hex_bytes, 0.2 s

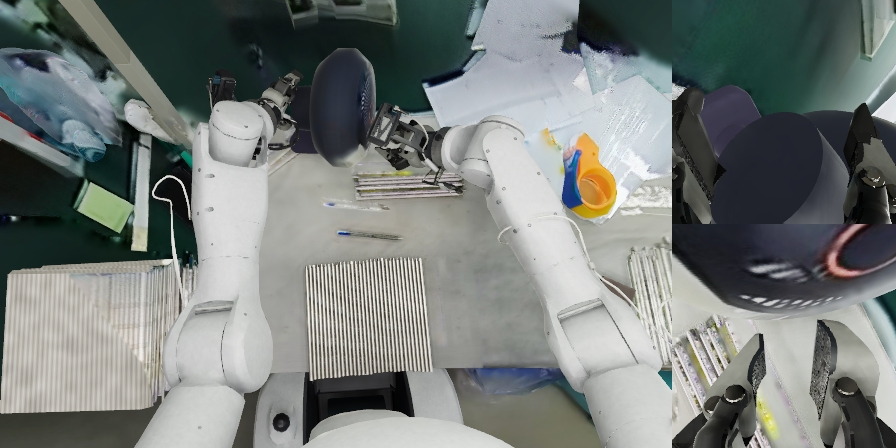R 90 824 306, -65 69 32, 40 -6 92, 28. L -95 803 401, 28 70 66, 38 -71 59, 78. Camera 904, 0 99 17, 100 0 0

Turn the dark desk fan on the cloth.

84C7D98407FF80D809C507DB80B8018008008005A3
